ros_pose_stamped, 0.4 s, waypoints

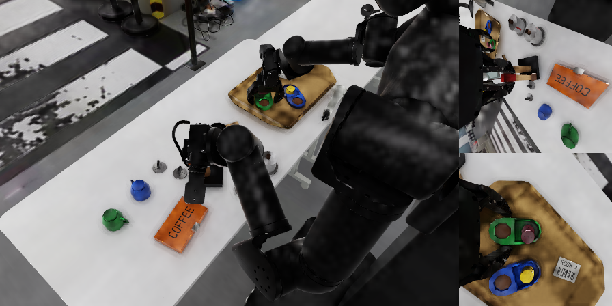R 507 -319 6, 17 -18 -97, -74 -68 0, 83. L 439 146 160, 43 -30 -85, 77 62 17, 24. Camera 5 535 918, 38 -48 -79, -78 -62 0
right_pose: {position: {x: 0.5071, y: -0.3187, z: 0.0058}, orientation: {x: 0.908, y: -0.399, z: 0.115, w: 0.050}}
right_gripper: {position: 0.0827}
left_pose: {position: {x: 0.4394, y: 0.1461, z: 0.1602}, orientation: {x: 0.436, y: 0.857, z: -0.039, w: 0.270}}
left_gripper: {position: 0.0236}

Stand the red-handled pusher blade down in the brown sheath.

right_pose: {position: {x: 0.5071, y: -0.3186, z: 0.0056}, orientation: {x: 0.908, y: -0.399, z: 0.116, w: 0.050}}
right_gripper: {position: 0.0836}
left_pose: {position: {x: 0.4514, y: 0.1555, z: 0.1548}, orientation: {x: 0.424, y: 0.868, z: -0.097, w: 0.241}}
left_gripper: {position: 0.0127}
